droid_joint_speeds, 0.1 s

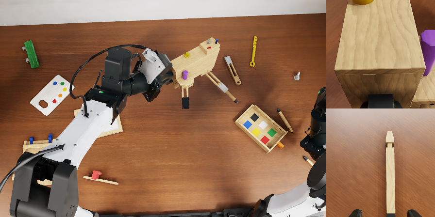R joints -32 103 63 -62 28 114, 177 -457 66, -40 -31 -87, -59 81 -2, 30. L joints -19 97 64 -2 37 22, 405 0 196, 42 -79 -45, -88 -48 1, 14. Camera 27 32 896, 37 -2 -93, -5 -100 0

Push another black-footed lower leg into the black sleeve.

[-0.05, 0.06, -0.18, 0.28, 0.04, -0.05, 0.69, 0.00, 0.00, 0.00, 0.00, 0.00, 0.00, 1.00]
